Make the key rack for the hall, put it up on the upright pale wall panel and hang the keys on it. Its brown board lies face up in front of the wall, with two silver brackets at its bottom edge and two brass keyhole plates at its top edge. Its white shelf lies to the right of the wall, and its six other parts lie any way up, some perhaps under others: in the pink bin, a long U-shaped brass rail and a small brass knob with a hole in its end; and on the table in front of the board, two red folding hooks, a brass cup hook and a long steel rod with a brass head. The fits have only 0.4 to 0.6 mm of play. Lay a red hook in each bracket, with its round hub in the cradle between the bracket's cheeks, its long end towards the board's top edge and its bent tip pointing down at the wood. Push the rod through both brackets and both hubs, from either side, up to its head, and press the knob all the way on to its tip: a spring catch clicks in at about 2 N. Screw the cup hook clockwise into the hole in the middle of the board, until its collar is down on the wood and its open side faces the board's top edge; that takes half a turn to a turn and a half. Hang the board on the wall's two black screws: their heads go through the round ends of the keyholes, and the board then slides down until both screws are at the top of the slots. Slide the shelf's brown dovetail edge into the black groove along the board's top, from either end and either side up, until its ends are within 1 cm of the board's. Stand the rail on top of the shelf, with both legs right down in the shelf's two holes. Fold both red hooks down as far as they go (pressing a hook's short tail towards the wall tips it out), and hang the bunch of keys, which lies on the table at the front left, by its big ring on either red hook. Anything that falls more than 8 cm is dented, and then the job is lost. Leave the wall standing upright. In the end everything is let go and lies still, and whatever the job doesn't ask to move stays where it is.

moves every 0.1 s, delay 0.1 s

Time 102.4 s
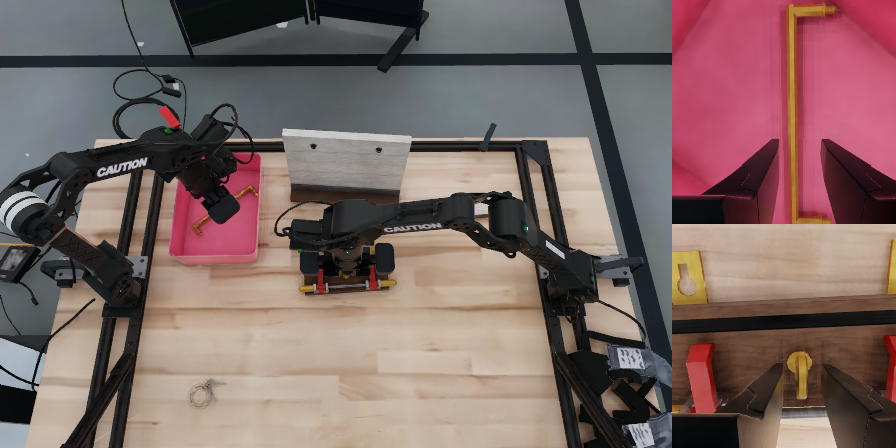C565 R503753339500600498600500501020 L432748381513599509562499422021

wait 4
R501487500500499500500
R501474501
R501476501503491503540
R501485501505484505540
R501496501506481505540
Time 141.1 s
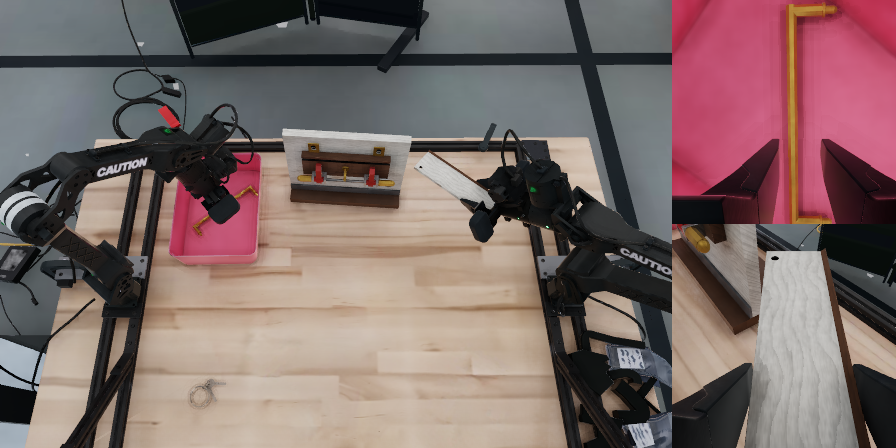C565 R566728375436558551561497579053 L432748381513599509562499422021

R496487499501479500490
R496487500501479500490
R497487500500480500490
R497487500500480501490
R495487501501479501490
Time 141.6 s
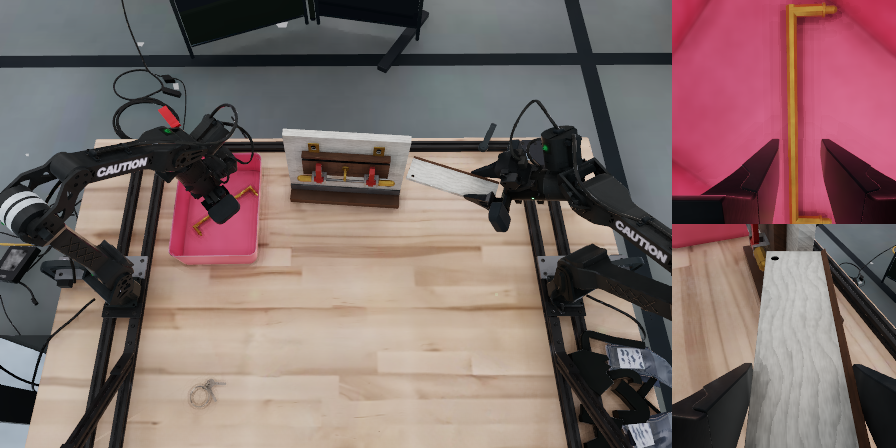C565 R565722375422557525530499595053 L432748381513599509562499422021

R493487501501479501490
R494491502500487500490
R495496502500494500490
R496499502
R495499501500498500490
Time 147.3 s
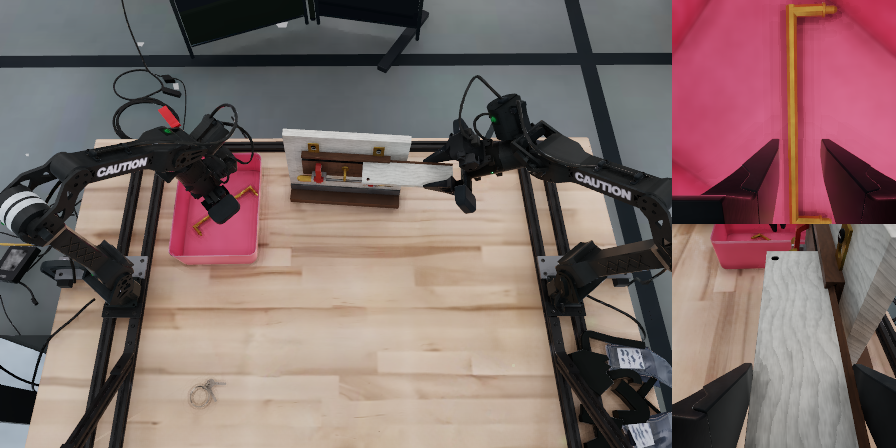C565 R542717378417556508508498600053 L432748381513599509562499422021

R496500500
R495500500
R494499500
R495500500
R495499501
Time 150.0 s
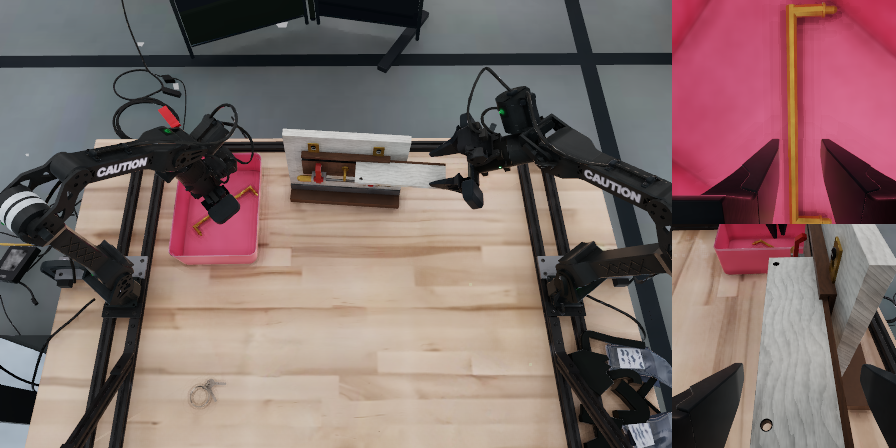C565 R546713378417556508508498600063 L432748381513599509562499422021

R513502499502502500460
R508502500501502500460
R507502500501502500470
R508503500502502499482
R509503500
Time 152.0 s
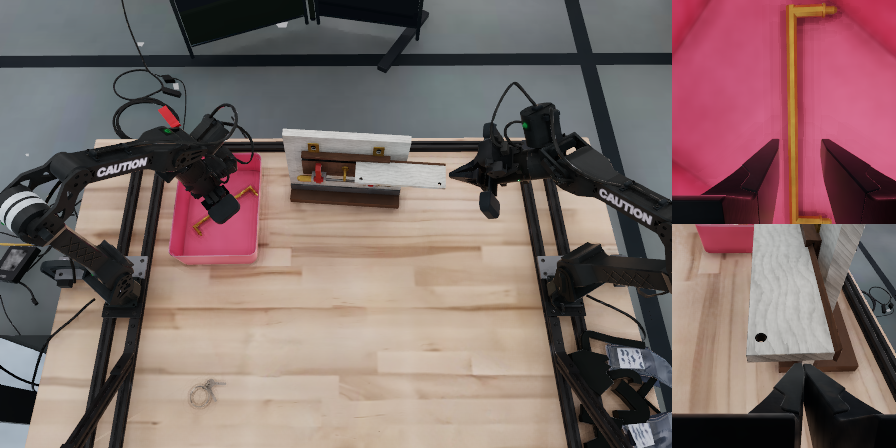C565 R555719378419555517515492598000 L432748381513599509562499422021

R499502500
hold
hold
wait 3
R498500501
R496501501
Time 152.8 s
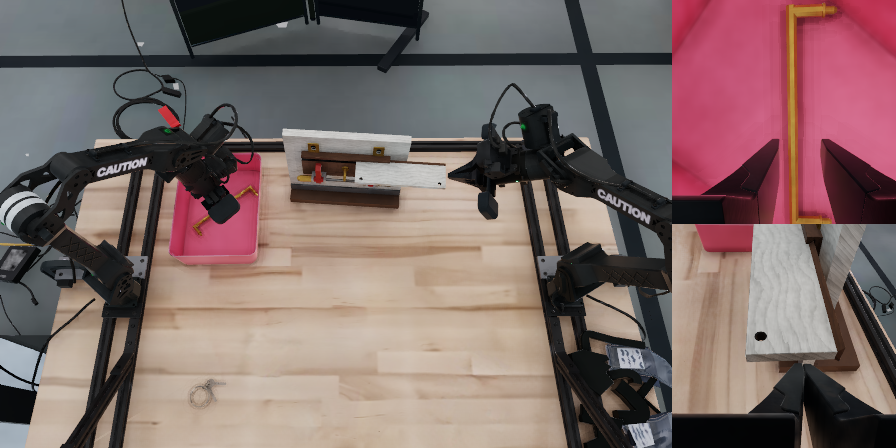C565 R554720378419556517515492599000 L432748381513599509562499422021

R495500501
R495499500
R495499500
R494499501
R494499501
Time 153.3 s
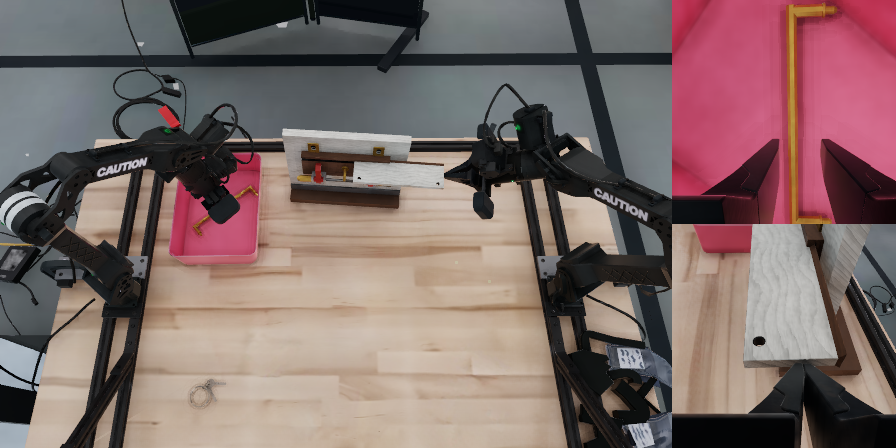C565 R552720378419556517515492598000 L432748381513599509562499422021

R495499500
R495500500
R495500500
R494500500
R495499500
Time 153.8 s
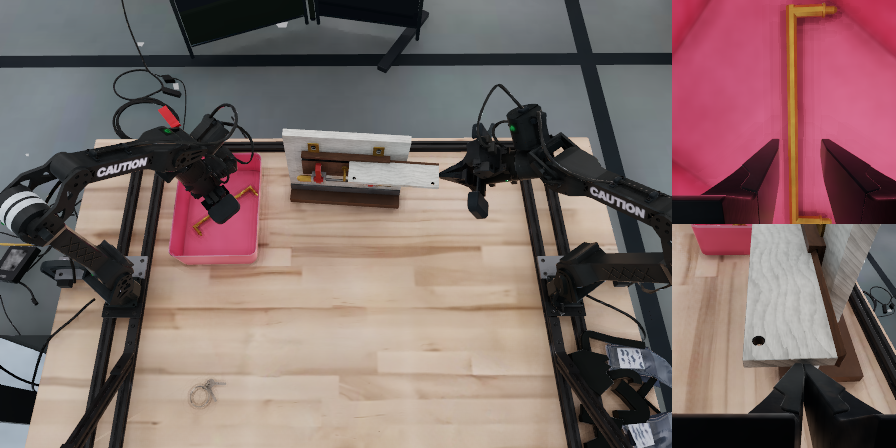C565 R550720379419556517515492598000 L432748381513599509562499422021

R495499500
R495499500
R495500500
R495499501
R494499501
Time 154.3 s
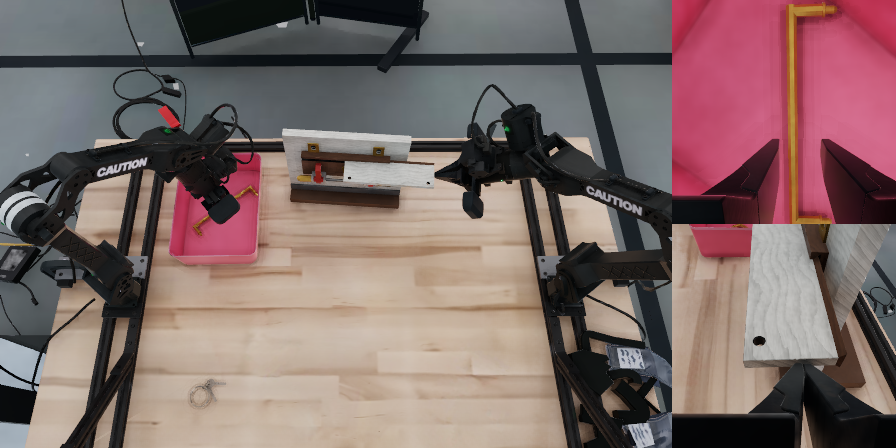C565 R547720379419556517515492598000 L432748381513599509562499422021

R494500500
R495499500
R495499500
R495500500
R495499500
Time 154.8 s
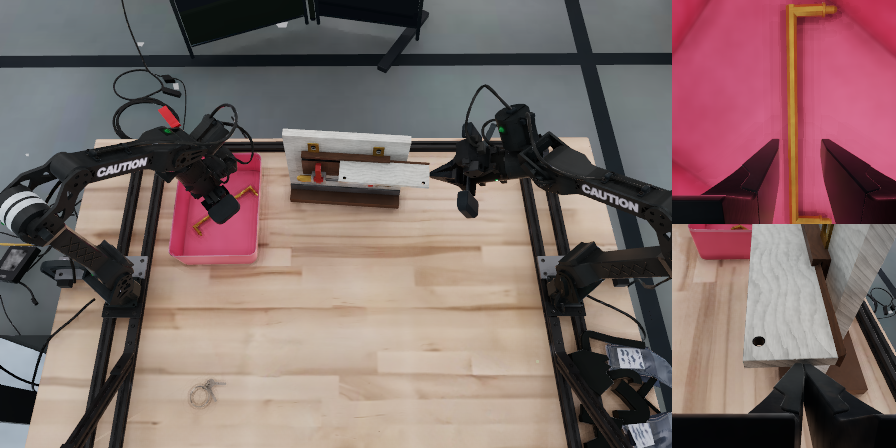C565 R545720379419556517515492598000 L432748381513599509562499422021

R494499500
R495499501
R495500501
R495499500
R494499500
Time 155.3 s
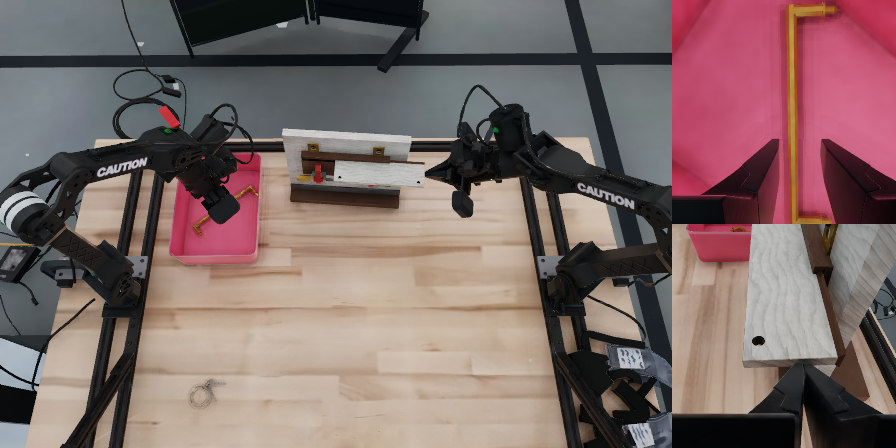C565 R542720379419556517515492598000 L432748381513599509562499422021

R495499500
R495500500
R495500500
R495499501
R494499500
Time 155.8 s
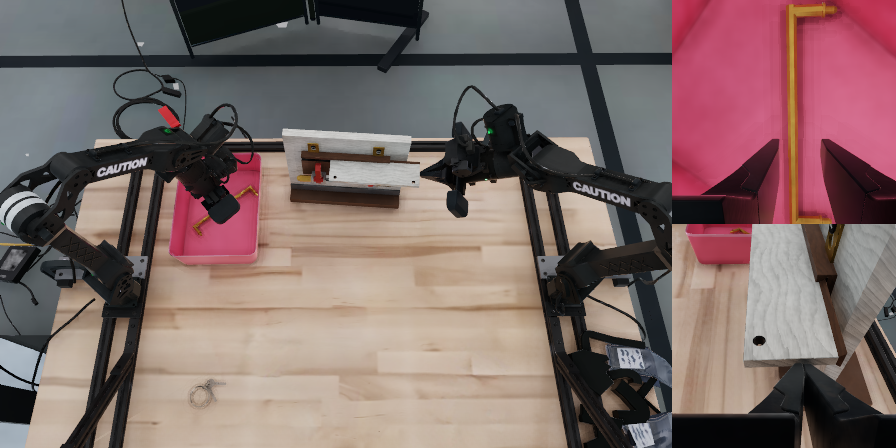C565 R540720379419556517515492598000 L432748381513599509562499422021

R494499500
R495500500
R495499501
R495499501
R495500500
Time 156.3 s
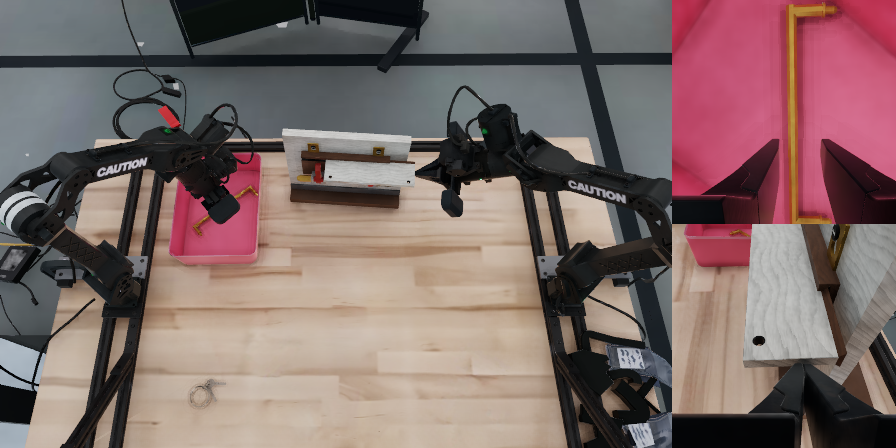C565 R538720380419556517515491598000 L432748381513599509562499422021

R495499500
R494499500
R494499500
R494499500
R495500500
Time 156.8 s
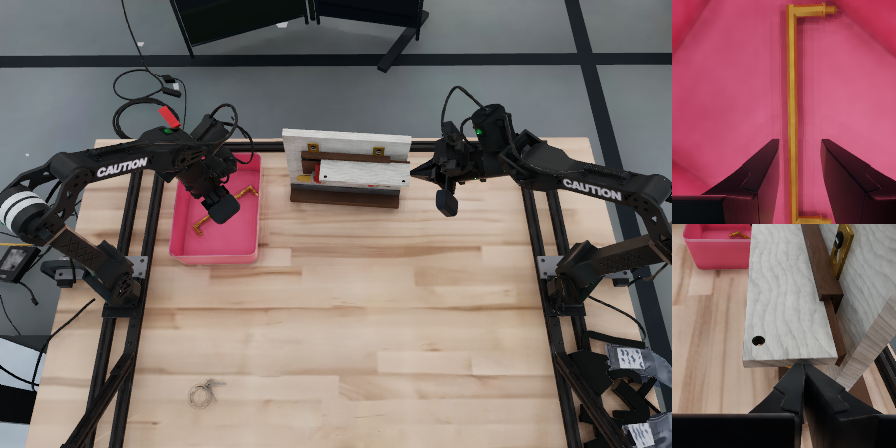C565 R535720380419556518515491598000 L432748381513599509562499422021

R495500500
R495499500
R495500500
R495499500
R494499500
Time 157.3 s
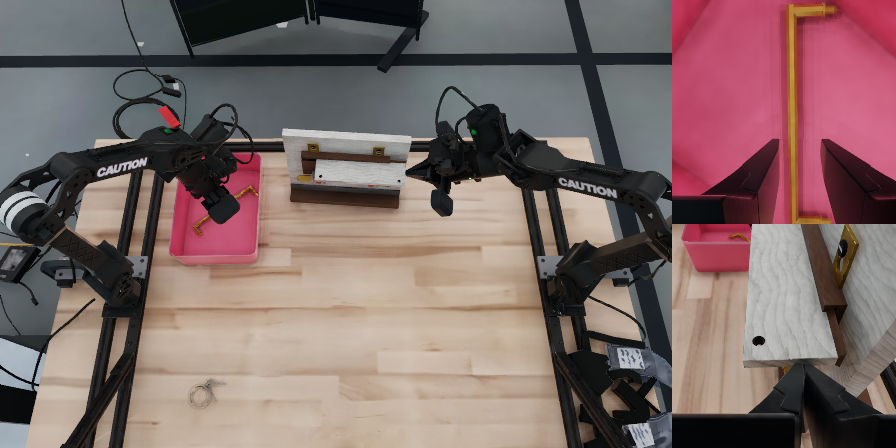C565 R533720380419556518515491598000 L432748381513599509562499422021

R494499501
R495500500
R495499500
R494499500
R500500500
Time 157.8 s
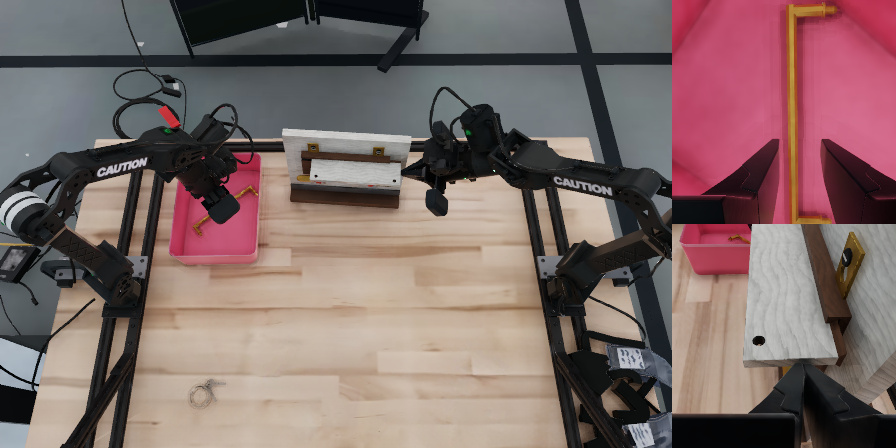C565 R530720380419556518515491598000 L432748381513599509562499422021

R500500500
hold
hold
hold
R498499501
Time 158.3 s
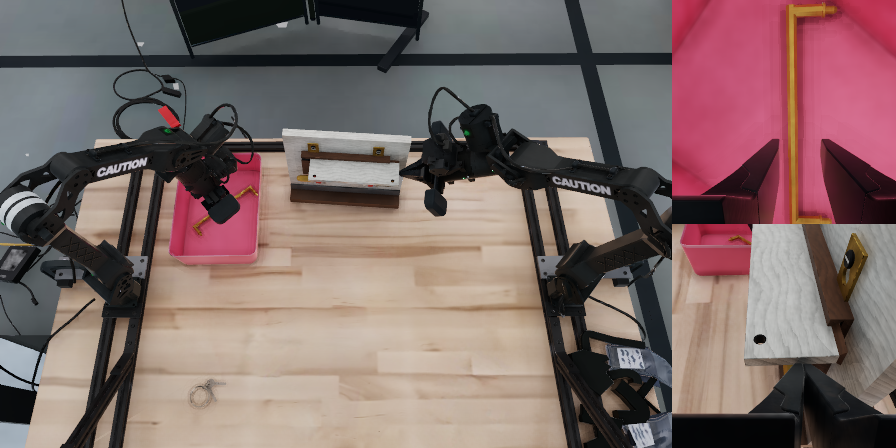C565 R530720380419556517515491598000 L432748381513599509562499422021

R496500500
R495499499
R494499500
R494499500
R495500500
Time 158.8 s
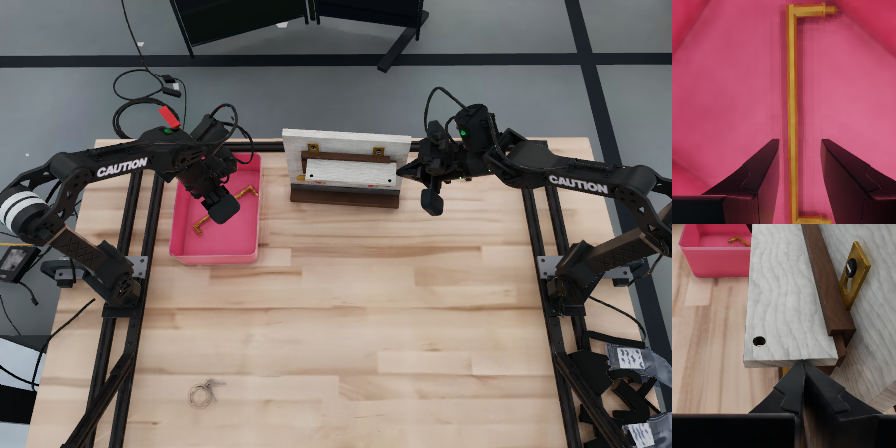C565 R528720380419556518515491598000 L432748381513599509562499422021

R495500500
R495499499
R495499500
R495500500
R496499499
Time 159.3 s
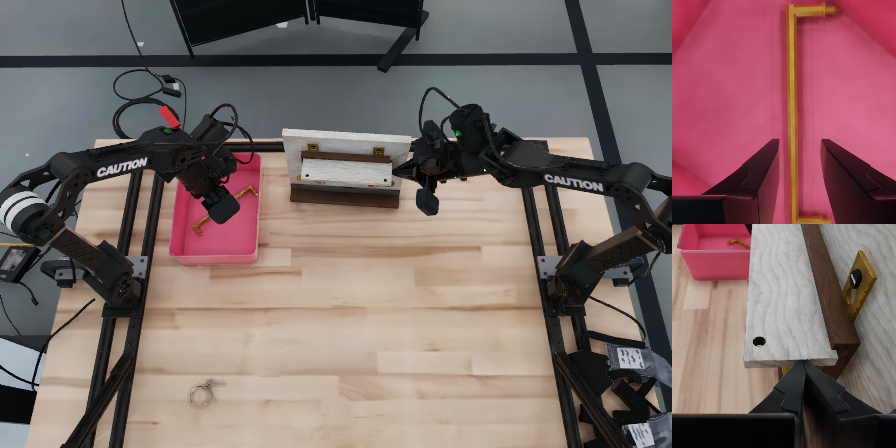C565 R526719380419556518515491598000 L432748381513599509562499422021

hold
hold
hold
R504499499 L500505500
R508498499 L499509501
R509498499 L500509502500499500500
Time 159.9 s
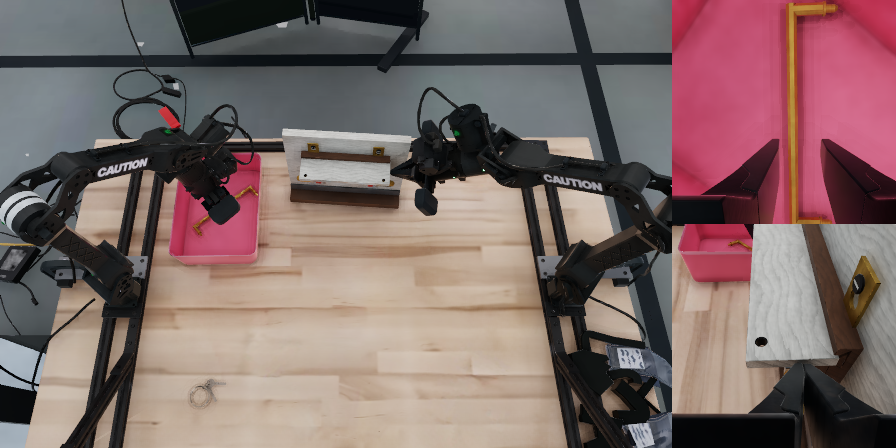C565 R527719380419556517515492598000 L432750381513599509562499422021

R509498499 L500508501
R508498499 L500507501
R508499499 L500507501
R507499499 L501506501
R506498499 L500506501
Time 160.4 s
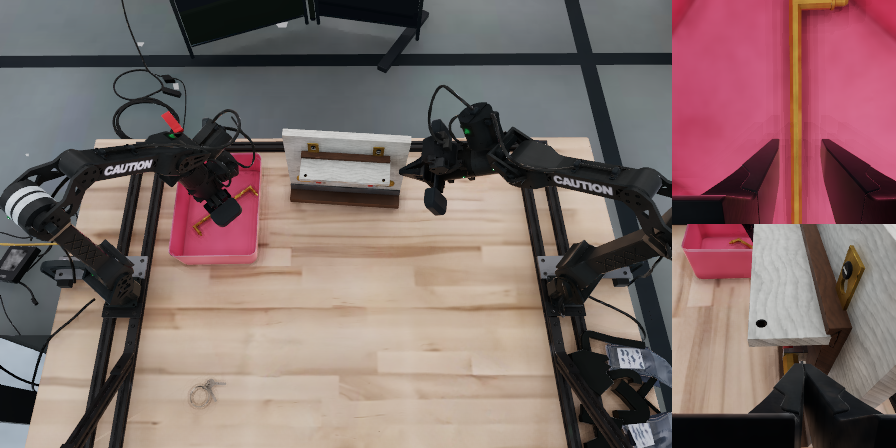C565 R531718380419556517515492598000 L432753381513599509563499422021

R506499500 L500505501
R506500500 L500504501
R505499500 L500504501499499500500
R505499499 L500505501
R504499499 L501504501
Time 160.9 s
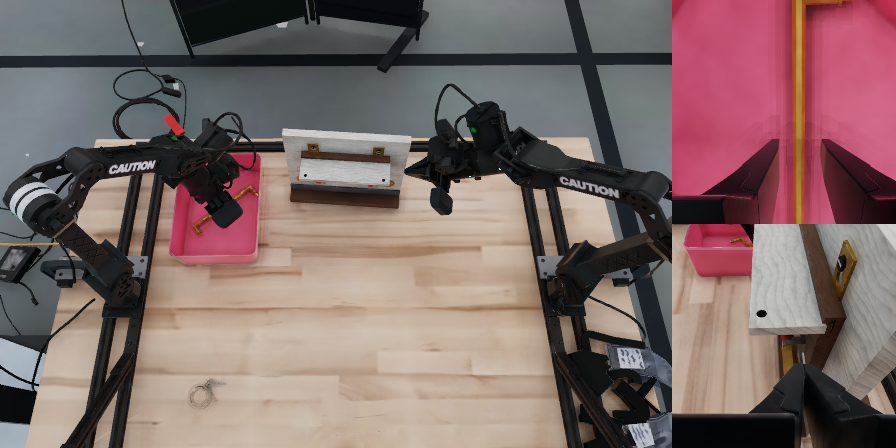C565 R533718379419556517515492598000 L432756382513599509563499423021

R504499499 L501503501
R505498500 L501503500
R506499500 L501504500
R506499499 L500504501
R505499500 L500504501
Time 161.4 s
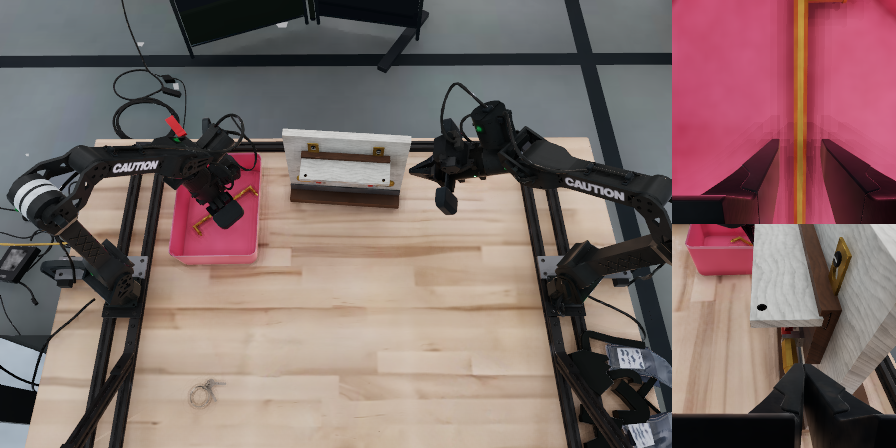C565 R535717379419556517515492598000 L432758382513599509563499423021

R505499500 L500504501
R503500500 L501502500
hold
hold
hold
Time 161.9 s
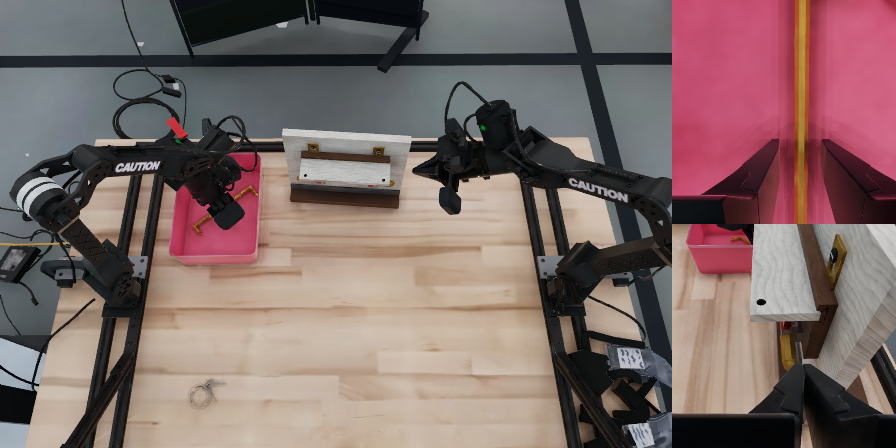C565 R537717379419556517515492598000 L432759382513599509563499423021

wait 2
L500500501501500500480
L500500500500500500480
L499500500500500500490
L500500500500500499494
L500500500500500500494
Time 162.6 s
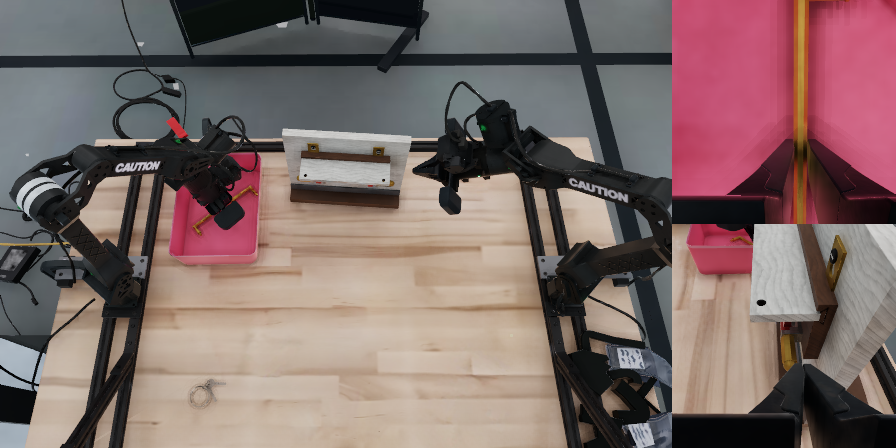C565 R537717379419556517515492598000 L432759382513599509563499423007

L500500500500500500494
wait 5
L500490500
L500479500
L501468501
L500463500
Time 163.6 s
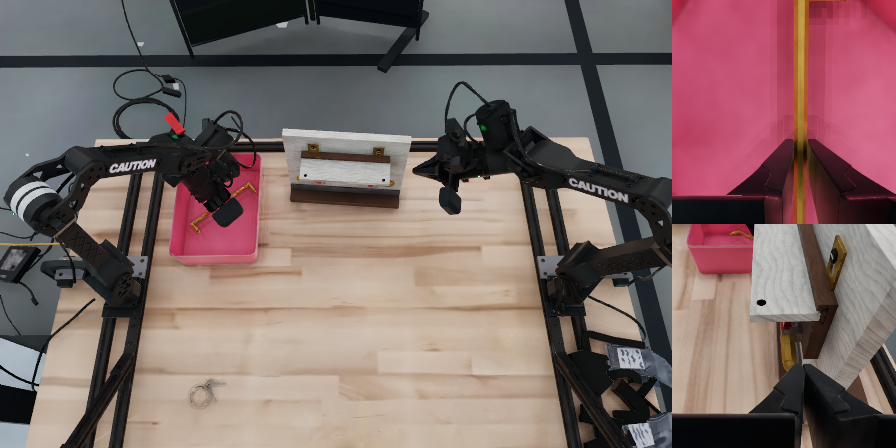C565 R537717379419556517515492598000 L432752382513599508563498423007

L500465501
L500471500
L500484500
L500494501
hold
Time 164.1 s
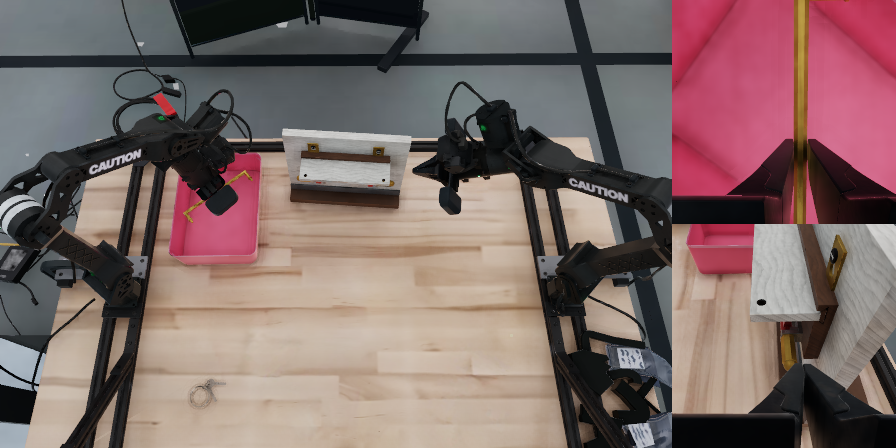C565 R537717379419556517515492598000 L432741382513599509563498423007

hold
L504494492508502502494
L508489483515505504494
L511486480518506506494
L511486482518506506494
L515485485519507505494
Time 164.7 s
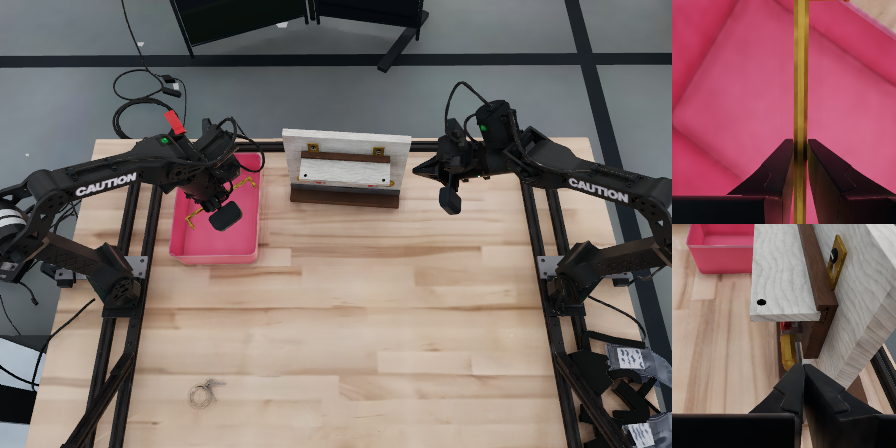C565 R537717379419556517515492598000 L436736375508595529556520420007

L518485487519506505494
L521485490519506506494
L524484491519506505494
L525484493518506505494
L526483494518506505494
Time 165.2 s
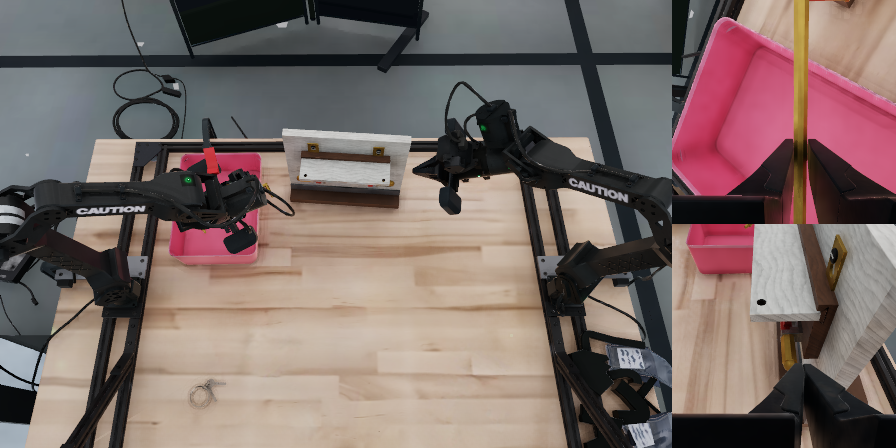C565 R537717379419556517515492598000 L447729369504582558543551425007

L527484495519506506494
L527484495519506506494
L528484495519506505494
L528484495518506505494
L528484495518507506494
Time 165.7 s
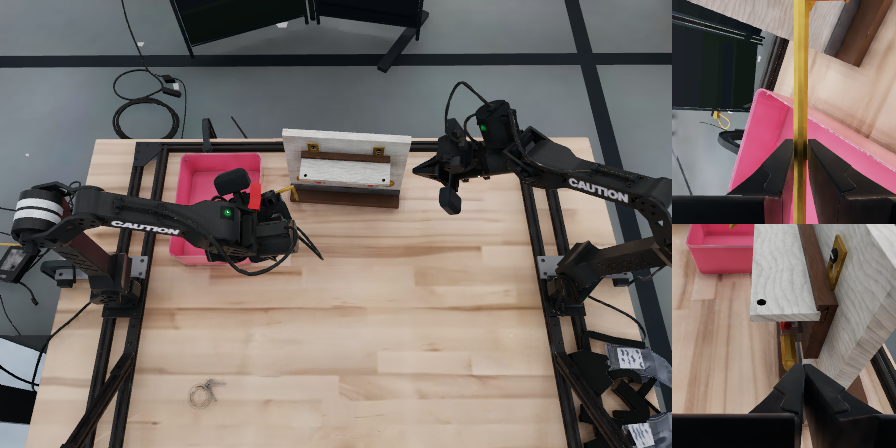C565 R537717379419556517515492598000 L461721367505559580528576442007

L528483495519507506494
L529483497519506506494
L530483497519506505494
L531483498518506505494
L533483499518507505494
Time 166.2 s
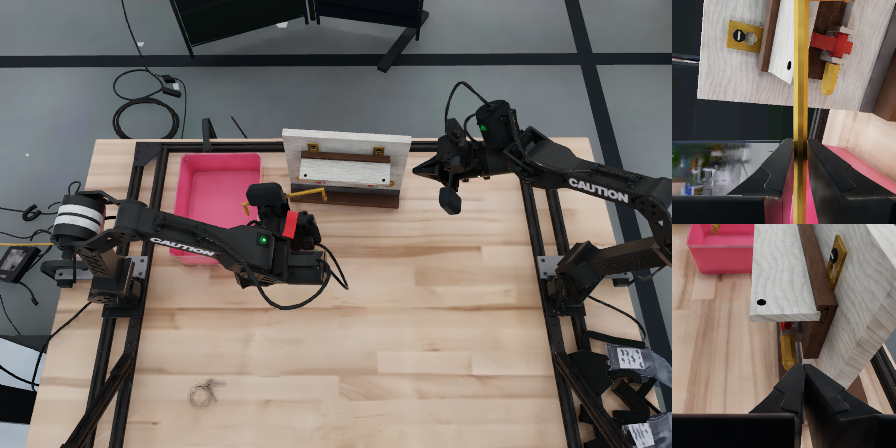C565 R537717379419556517515492598000 L476714365511532594514593467007

L534484501517506506494
L533485503517505505494
L528488504514504504494
L522490505511504504494
L518492504508503502494
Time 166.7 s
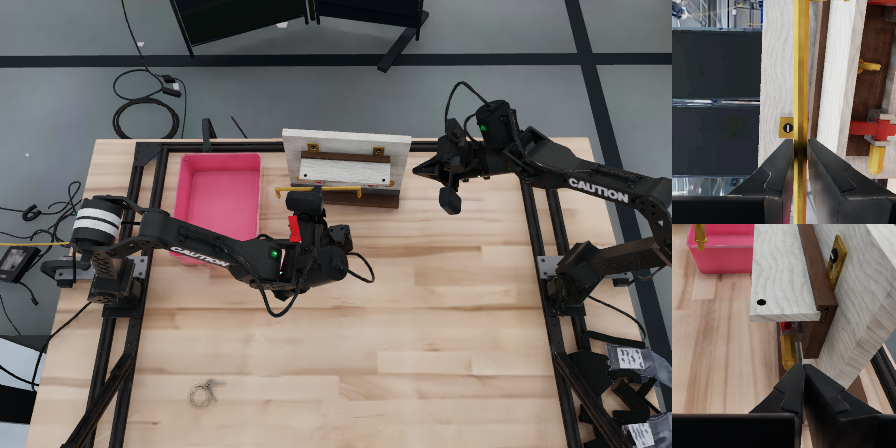C565 R537717379419556517515492598000 L491708366520508598503600491007

L514495504506502503494
L513495504505502501494
L514495503505502501494
L514494504506502501494
L513496505506502502494
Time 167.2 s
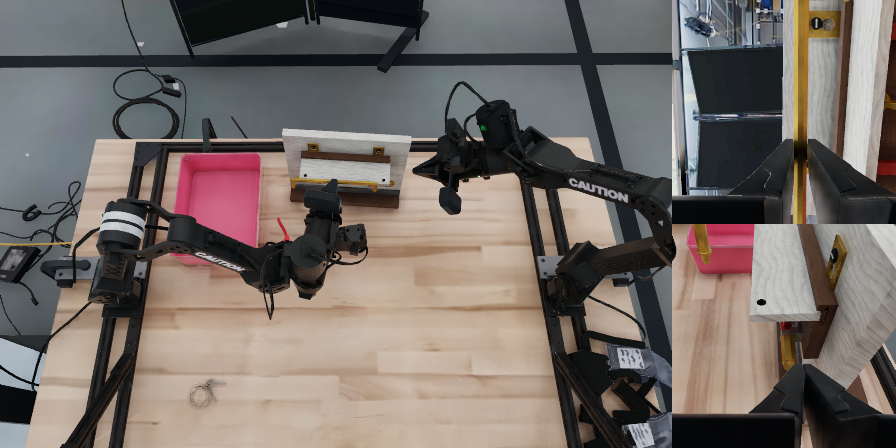C565 R537717379419556517515492598000 L498705368523498597500600502007

L511498507505501501494
L511501509504501501494
L507503510
L504504509
L502504507
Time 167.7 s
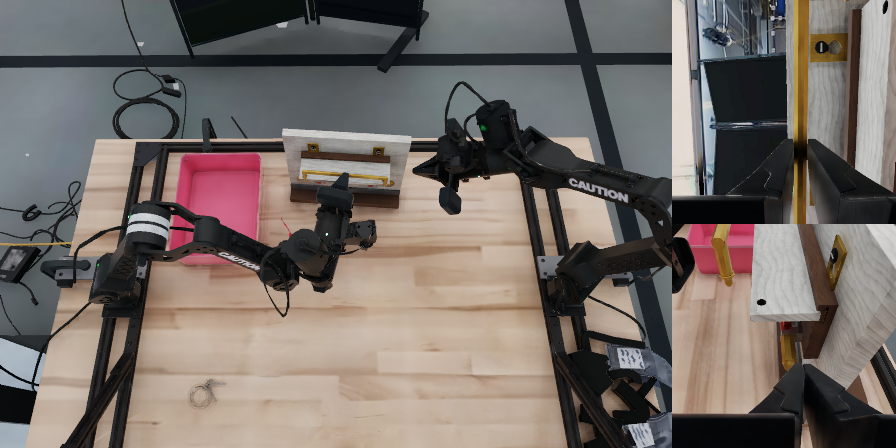C565 R537717379419556517515492598000 L502706372525493597498600507007

L501503504
L501502503
L501502504
L501503505
L501502504
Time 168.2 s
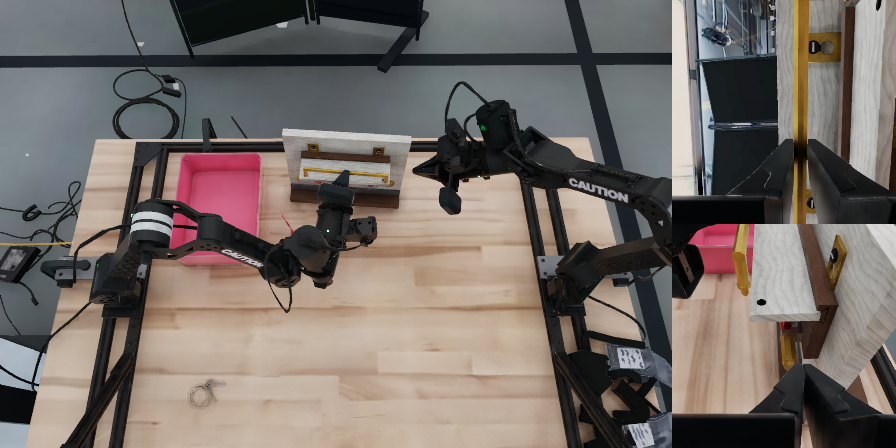C565 R537717379419556517515492598000 L503708374525493597498600507007

L501503504
L501502503
L500501502
hold
hold
